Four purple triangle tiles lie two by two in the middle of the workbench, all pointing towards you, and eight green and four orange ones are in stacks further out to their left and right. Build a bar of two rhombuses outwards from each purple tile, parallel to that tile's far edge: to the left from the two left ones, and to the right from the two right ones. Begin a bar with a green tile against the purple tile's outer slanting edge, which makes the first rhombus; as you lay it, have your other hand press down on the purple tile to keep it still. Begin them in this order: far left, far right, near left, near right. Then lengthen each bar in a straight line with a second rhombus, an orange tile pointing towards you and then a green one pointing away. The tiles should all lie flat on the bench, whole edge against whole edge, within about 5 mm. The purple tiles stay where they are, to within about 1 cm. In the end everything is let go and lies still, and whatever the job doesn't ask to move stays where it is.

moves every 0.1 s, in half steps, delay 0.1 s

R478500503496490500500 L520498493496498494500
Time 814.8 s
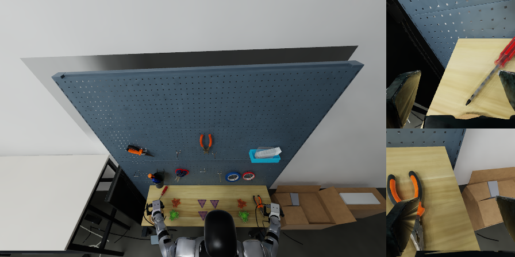C547 R632788328534554577594479474082e588742263 L420782335455543578588533533082e462744264

R456498504494482500500 L537498486491496488500
R430498508494478500500 L545496485491496486500
R415496513494478502500 L541496490493498486500
R411496515494482502500 L537498488493498488500
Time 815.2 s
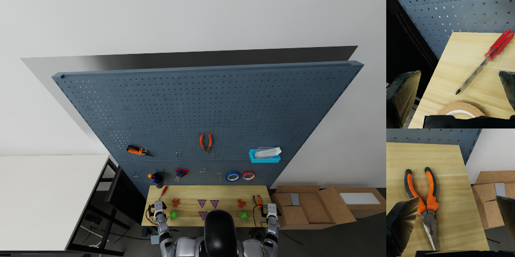C547 R624788328526557578596478484082e587742260 L425782332456549575590529533082e464744260

R441494511498488500500 L526498493494498492500
R440498509498488500500 L526500493494498492500
R434500506496486498500 L529502488494496492500
R416500509494484500500 L535504486493496490500
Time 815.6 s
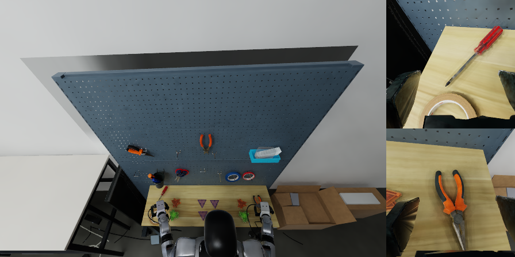C547 R612787330518559579598479493082e585744256 L430781331458554573591526534082e465745258

R442498507496488498500 L526502491496498492500
R440500505496488500500 L526502491494498492500
R432504504494486500500 L529504488493498490500
R414504507494484500500 L535506484491496488500
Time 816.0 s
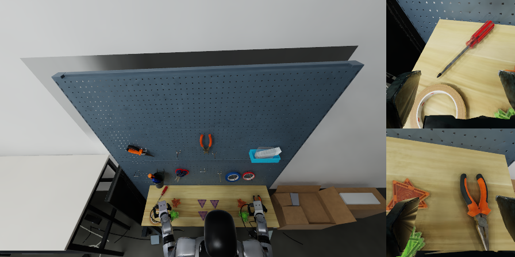C547 R599787331511561578598480503082e582745255 L435782329460559570591522534082e467746256

R440502505496488498500 L525506489494498492500
R440502505496488498500 L525506489494498492500
R430502508496486500500 L529508488494498492500
R414502511496482500500 L537510486491496490500
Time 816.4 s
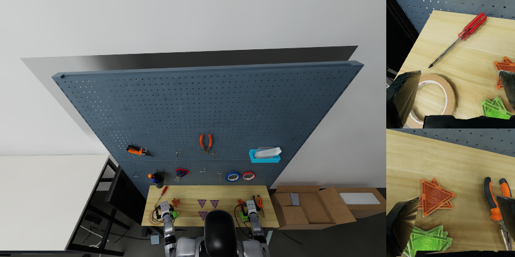C547 R589788331506563577597479510082e581746255 L439783327461563567592519535082e469746255

R438500507498488500500 L525508489494498492500
R438502507496488500500 L525508489494498492500
R428502508496486500500 L529510488493498490500
R412502511496482500500 L535514486491498490500
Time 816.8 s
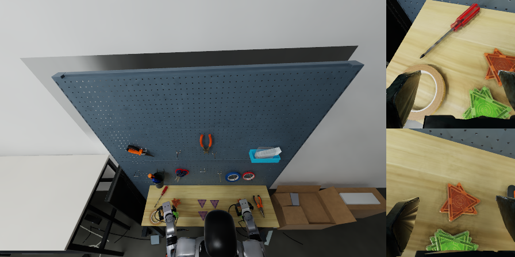C547 R578789333499565576596480518082e578747257 L444784325463567564592516536082e471747255

R438502505498488500500 L526510491494500492500
R436504506496488500500 L526512491494498492500
R426506508496486500500 L529514488493498490500
R410506509496482500500 L535516488493498488500
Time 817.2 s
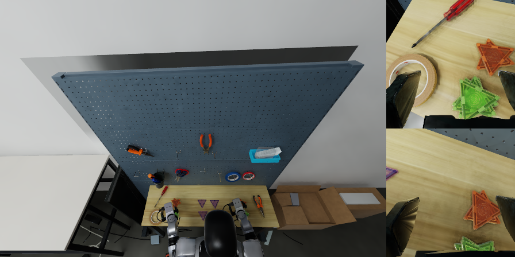C547 R566790334493567574595481526082e575749259 L448786323466572561592513537082e473747254

R438506505498486500500 L528510492496500492500
R438510503496486498500 L526514493496498492500
R428512506496486500500 L530518490493498490500
R412514507494482500500 L535522488491498488500
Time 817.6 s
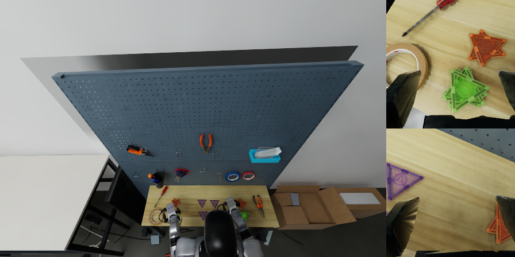C547 R555791335487569571592482535082e572750263 L452788322468575558592509538082e475748254

R436512502496486500500 L526516493494500492500
R438512503496486498500 L524518495494500492500
R432514504496486500500 L526522493493498490500
R426514506496484500500 L528526492493498490500
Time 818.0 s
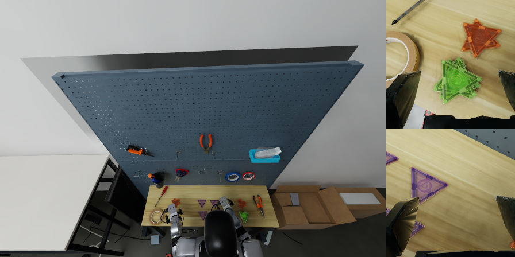C547 R544793336481571568589483542082e568751267 L456791321471578555592507539082e477749254

R436514504496486500500 L526524493493498490500
R456506504500490500500 L518514497496500494500
R462506504500490500500 L516512497496500494500
R462504504500490500500 L514512497496500494500
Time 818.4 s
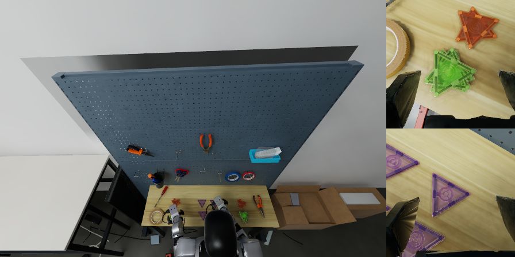C547 R536796336477573565586484548082e564751271 L458794320473581552591504540082e479749255

R458504504500490502500 L516514497496500492500
R462504502500490502500 L514512495496500494500
R466502504500490502500 L514512495498500494500
R466500504500490502500 L514510497498500494500
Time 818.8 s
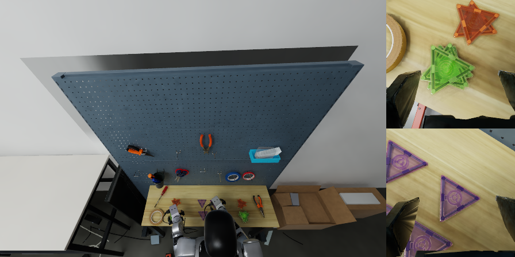C547 R533798337475574563584485552082e562750272 L459796319475583550591503541082e479749255

R466500504500492502500 L512510499498500494500
R466500504502492502500 L512510499498500494500
R470498504502492502500 L512508497
R476494503502494502500 L510506497
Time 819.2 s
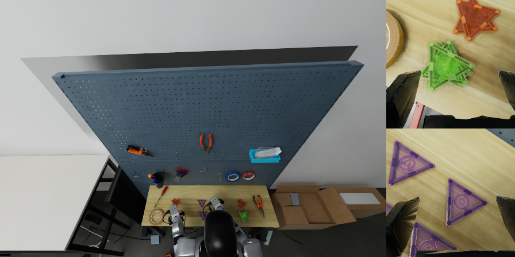C547 R530799337473575561583485554082e561750274 L460797319476584549591502542082e480749256

R480492503502494502500 L510504499
R480492503 L510504499
R482492503 L510504499
R482492503 L510502499
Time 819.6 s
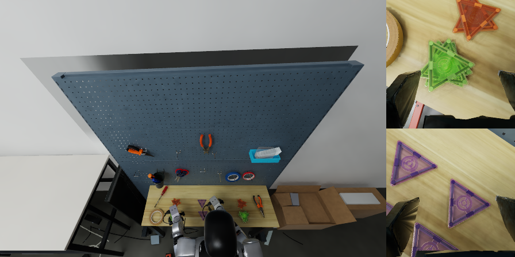C547 R529800337472575561582486555082e560750274 L460797318476584549591502542082e480749256

R486492503 L506502500
R492494502 L506500500
R494496500 L504500500
R496498500
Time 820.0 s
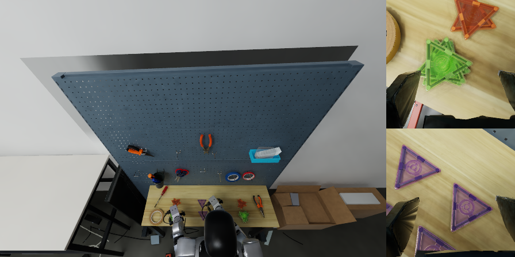C547 R528799337471574561581485556082e560750275 L461798318477584549591501541082e480749256

hold
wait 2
L482522507498498500500
L465546514498494500500
L466546510498494500493
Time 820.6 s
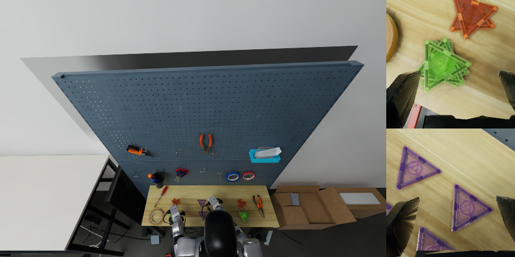C547 R527799337471574561581485556082e560750275 L460799320478584549591500541082e479749257

L480534499498496502493
L490516499
L492506502
L496500502500500502494
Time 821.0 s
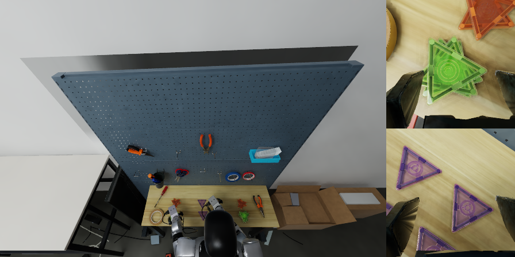C547 R527799337471574561581485556082e560750275 L457805320477585548590500543076e478749259

L494498502500500502494
L496498502
L496498502
hold
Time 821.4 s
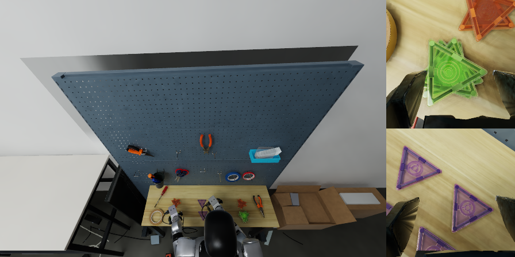C547 R527799337471574561581485556082e560750275 L457805320477585548590500543070e478749260

hold
L498500500500500500482
L498500500500500500482
L500502500500500500490
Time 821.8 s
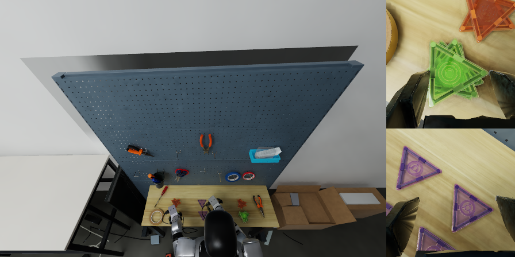C547 R527799337471574561581485556082e560750275 L457805320477585548590500543060e478749260

L500502500500500500494
L500502500500500500494
L502500498500500500494
L500494500500500500504
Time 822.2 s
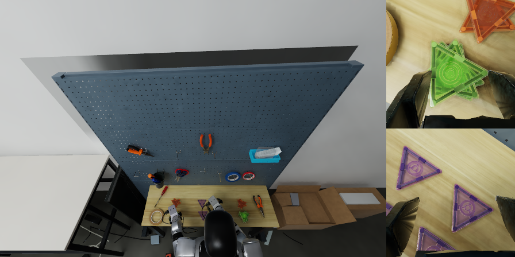C547 R527799337471574561581485556082e560750275 L457805320476585548590500543059e478749260

L498488502
R492504508500498500500 L517482509500516498500
R485508517502496500500 L535476514502532498500
R481516521500494500500 L559478519502542496500
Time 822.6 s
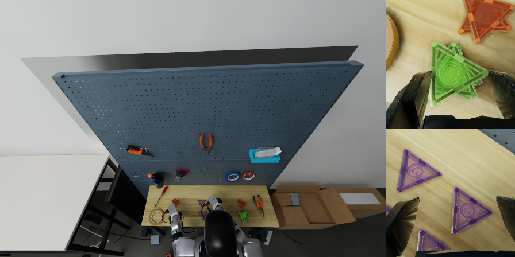C547 R526798339470573562581485557082e559750276 L457803321478585549592501539059e477749260

R485520519498492500500 L575480520502546496500
R485520519498492500500 L581486524500546496500
R485522517498494500500 L581490524502546496500
R481522517498494500500 L583496523500546496500
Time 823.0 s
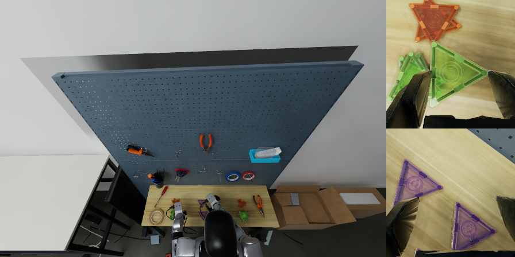C547 R523800343467572561578485560082e556748281 L470800325495585552599498513059e474749260

R485522519500494500500 L583500521502546496500
R489520517500494500500 L581508520500546498500
R493518512498494500500 L577514518500542498500
R498514504 L553510513500528498500
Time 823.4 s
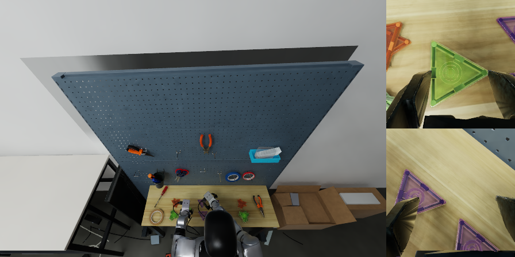C547 R519802347464571560575484564082e552744287 L484800329511585552599496485059e473748264

R502516498 L545512510500524498500
R504518496 L539512510500524498500
R504516498 L539512512500524498500
R506516498 L532512508500520500500
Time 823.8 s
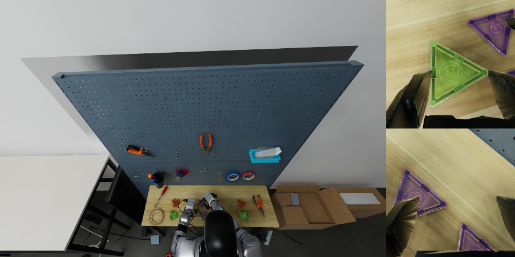C547 R518804348463572559574485565082e550742290 L491802331521585549595494470059e473748269

R506512498 L526512507500518500500
R508510496 L520510507500518500500
R510508495 L518508507500516498500
R508506496 L516508507502514498500
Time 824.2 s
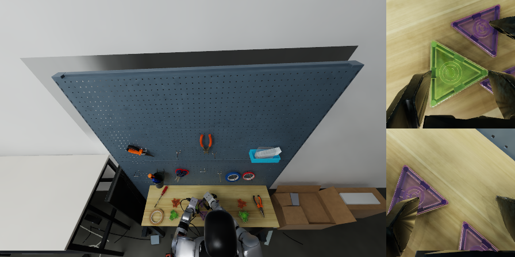C547 R518806347463572559574485565082e548740291 L496805331526585546591494459059e473747272

R510508495 L516508505502514498500
R510508497 L516508507502514498500
R510506497 L512504507502510500500
R508504498 L506500506
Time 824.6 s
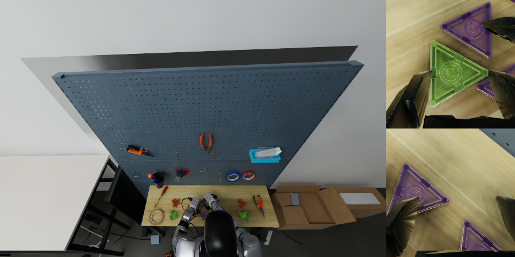C547 R519807347463572559575485565082e548740291 L498806332530585543588493452059e474747274

L502498504
R508504500 L502496506
R506506498 L502496506
R504504498 L502496506
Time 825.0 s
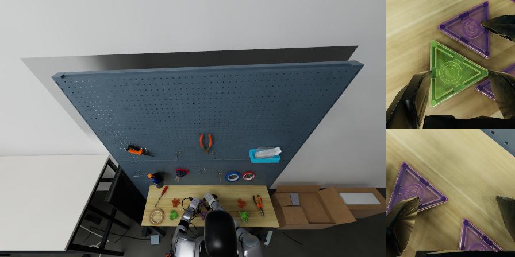C547 R519807347464572559575485564082e548741291 L498807332531585543587493451059e474747275

L502496506
L502498504
hold
hold
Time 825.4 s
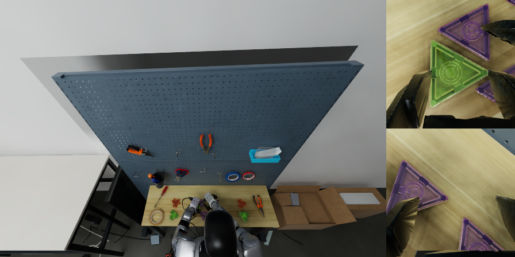C547 R519807347464572559575485564082e548740291 L499806332531585543587494451059e474747275

R502504500
R502504498
R502504498
R502504498
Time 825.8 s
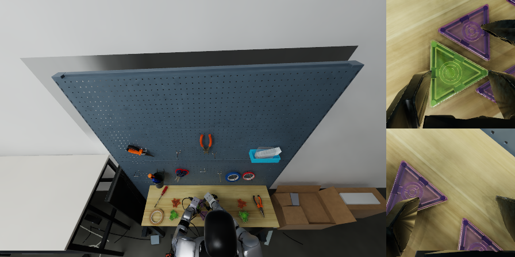C547 R519807347463572559575485565082e547740292 L499806332531585543587494451059e474747275

R502504498
R502502498
hold
hold
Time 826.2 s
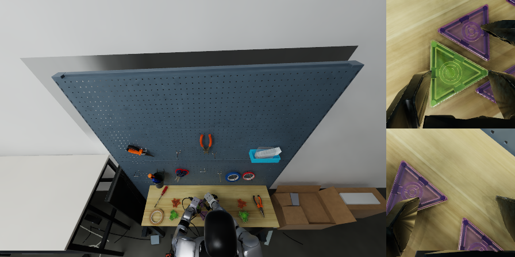C547 R519807347463572559575485564082e547739292 L499806332531585543587493451059e474747276

hold
L506508508
L513518515500502500500
L513518513
L504514504
L506506500
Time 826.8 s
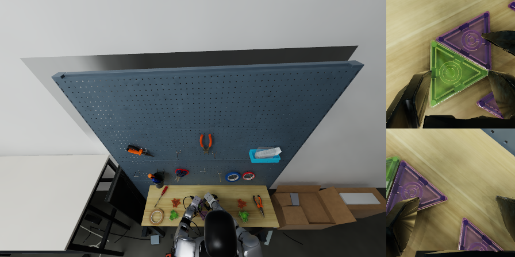C547 R519807347464572559575485564082e547739292 L501808335531584544587494450059e476747279

L508502502
L506502502
hold
hold
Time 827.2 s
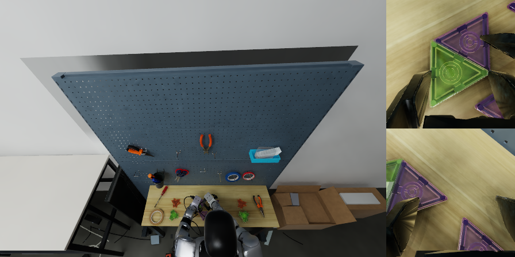C547 R519807347464572559575485564082e547739292 L502809335531584544586494450059e477746279

hold
L500500498498500500506
hold
hold
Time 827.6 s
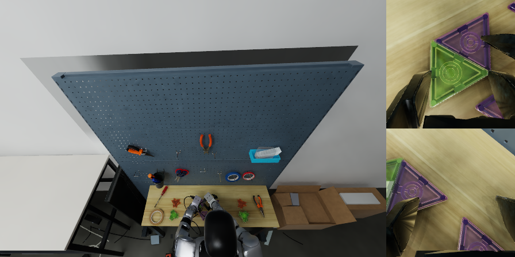C547 R519807347464572559575485564082e547739292 L502809336531584544586494450059e477746279

hold
hold
R498500498 L500500498500500500517
R496500498 L500500498500500500517
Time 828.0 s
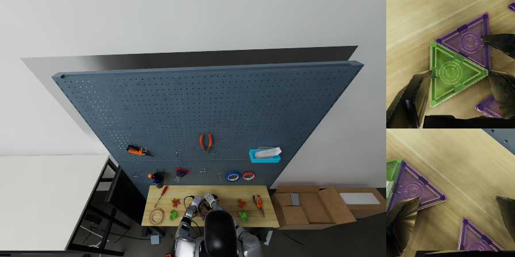C547 R519807347464572559575485564082e547739292 L501809335531585543586494450062e477746279

R496500498 L498490496502500500510
R496500498 L494482492
R492492506502500502500 L483474485
R489484513504500502500 L475468481
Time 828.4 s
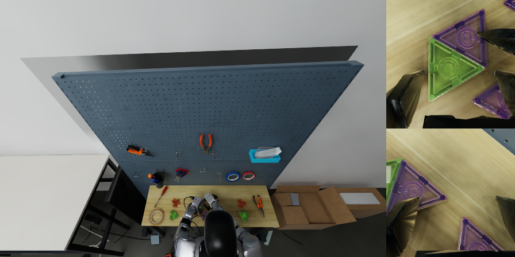C547 R519807347464572559575485564082e547740292 L501807334531585543586494449074e476747277

R489476515 L479468485
R489466517506500504500 L487470489
R506456504502488502500 L502472502504498500507
R530450492498476498500 L515472509506498504507
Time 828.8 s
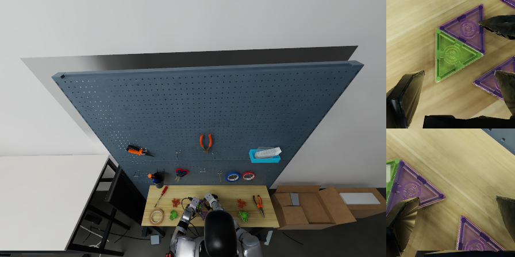C547 R521806346465574557575486565082e553743288 L498802331531585543586495449077e472747273

R541450482498472498500 L521478515506498504500
R543454476498472500500 L521484515506498504500
R547460473498474500500 L519488515504498504500
R527466484502482502500 L513492509
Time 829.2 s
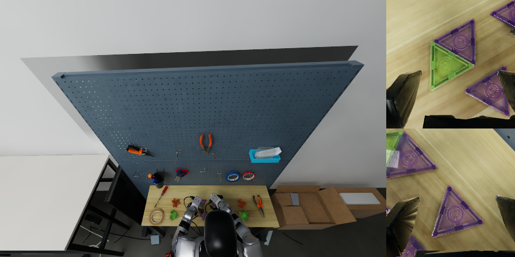C547 R531802341460578548565487575082e564746283 L502799332530584545587496450081e474747274

R529472484500484502500 L511494511504498506500
R541476478498482502500 L515494511504498506500
R561476473498480500500 L519494515506498506500
R531478482500484504500 L513498511
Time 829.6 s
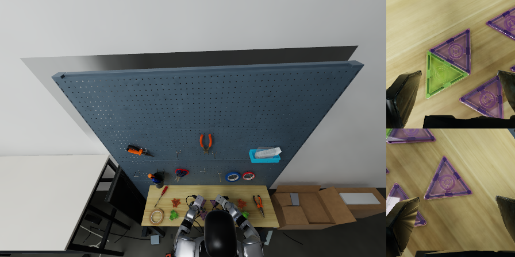C547 R541799336459581541557488581082e574745280 L505798334528584547587499451081e476748275

R529478484500484506500 L511500509504500504500
R543480480498482504500 L515500513504500504500
R565482474498480500500 L519500515504498506500
R535480486502484504500 L515500511504498504500
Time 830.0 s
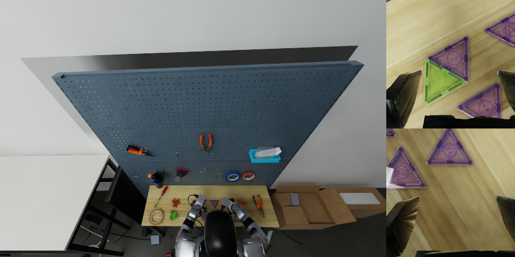C547 R551799330457584532549491587082e583742276 L507798336525583549587502451081e479748276

R537482486502484504500 L513502509504498504500
R547486481500482502500 L517502511504498504500
R567488474498482500500 L519504515506498506500
R545488485500486502500 L515504511504500506500
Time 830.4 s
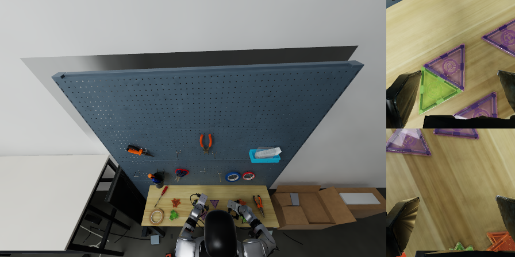C547 R560798325455586525539494592082e589738274 L510798338523583551588505452081e482748278

R547490485500486502500 L513506511504500506500
R551494483498484500500 L515506511504500504500
R561496479498486498500 L517506511504500504500
R551496483500486500500 L513506509504500504500
